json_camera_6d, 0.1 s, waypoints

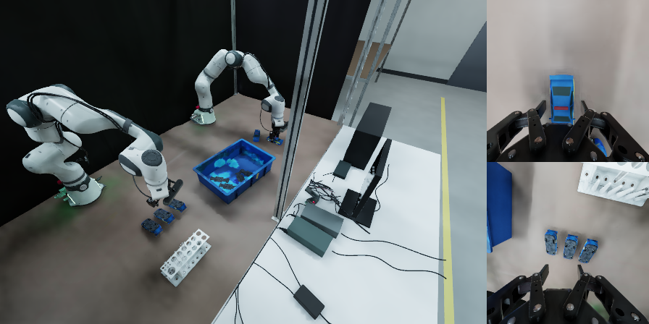R -401 178 1040, -22 55 80, -39 70 -59, 66. L 249 -178 1700, 0 74 67, -61 53 -59, 78. Camera 1020, 0 -75 -67
{"right": {"position": [-0.401, 0.178, 1.040], "rotation": [0.893, 0.447, -0.062, -0.393, 0.705, -0.591], "gripper": 0.066}, "left": {"position": [0.249, -0.178, 1.700], "rotation": [0.792, 0.411, -0.451, -0.610, 0.530, -0.588], "gripper": 0.078}}

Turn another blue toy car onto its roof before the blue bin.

{"right": {"position": [-0.387, 0.103, 1.052], "rotation": [0.966, 0.241, -0.090, -0.251, 0.808, -0.534], "gripper": 0.066}, "left": {"position": [0.250, -0.178, 1.701], "rotation": [0.794, 0.410, -0.449, -0.608, 0.528, -0.593], "gripper": 0.036}}
